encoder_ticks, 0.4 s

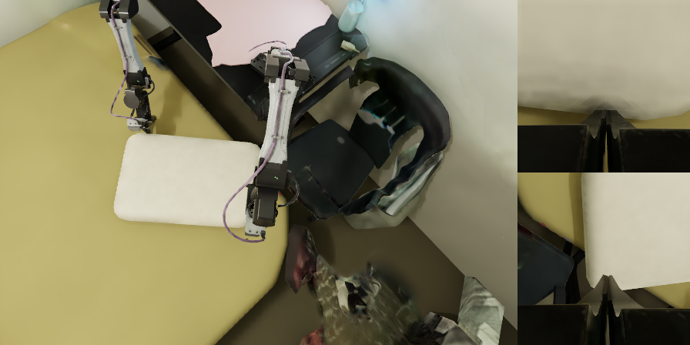R joints -146 137 109 -49 7 -2, -406 -613 310, -25 -1 -97, -56 82 13, 0. L joints -138 182 122 20 0 -1, -459 -52 52, -56 -52 -65, -68 73 0, 0. Camera -538 -662 1111, 25 11 -96, 65 -76 8
392,3610,3288,1486,2133,2027,0,481,4120,3433,2277,2043,2041,0

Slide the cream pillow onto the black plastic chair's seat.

385,3641,3297,1480,2156,2017,0,467,4197,3548,2315,2047,2050,0
